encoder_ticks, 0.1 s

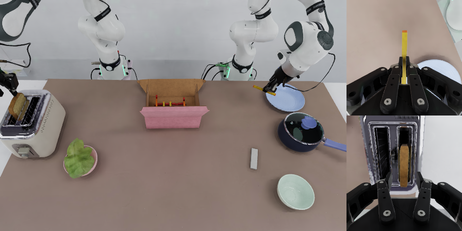R joints -19 -1 -9 -105 -2 105 -28, 501 -654 262, 1 -3 -100, 4 -100 3, 48. L joints -6 -25 12 -147 -5 108 127, 335 426 121, -20 -20 -96, -88 47 8, 9. Camera 1052 -32 900, -58 1 -81, 0 100 2
1837,2035,1950,856,2030,3239,1732,48,1979,1759,2179,375,1987,3280,3489,9

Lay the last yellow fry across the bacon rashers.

1837,2035,1950,856,2030,3239,1732,48,1937,1810,2150,426,1970,3255,3493,0
